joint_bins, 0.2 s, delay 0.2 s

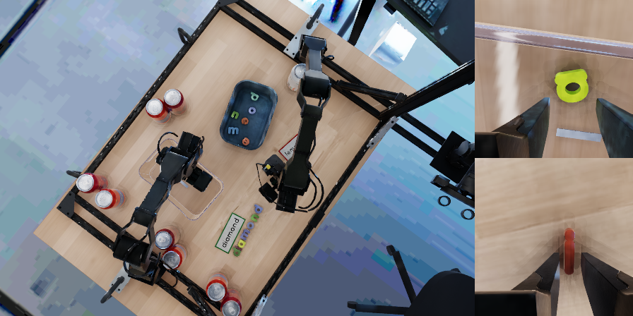R joints 25 139 114 -67 2 127, -185 -42 16, 5 -2 -100, -22 -98 0, 14. L joints 16 112 73 -52 0 13, 93 132 33, 0 1 -100, -100 -5 0, 31. Camera -89 99 1218, 6 -9 -99, -81 -59 1

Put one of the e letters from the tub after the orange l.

109 91 99 123 128 116 101 128 128 128 128 128 128 98
